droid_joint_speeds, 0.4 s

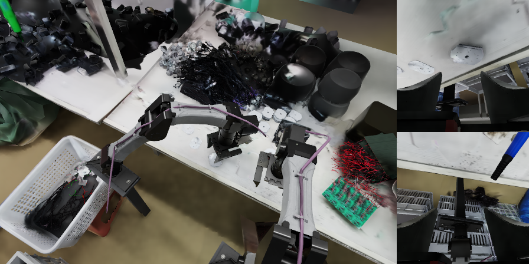R joints 17 89 77 -70 0 0, 255 -233 151, 13 4 -99, 30 -95 0, 86. L joints -44 138 120 -76 0 -11, 293 14 48, -5 4 -100, -55 -84 -1, 71. Camera -92 -187 908, 43 31 -85, 59 -81 0

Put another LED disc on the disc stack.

[0.00, 0.00, 0.00, 0.00, 0.00, 0.00, 0.01, 0.28, -0.36, -0.62, 0.28, 0.01, -0.42, 0.34]
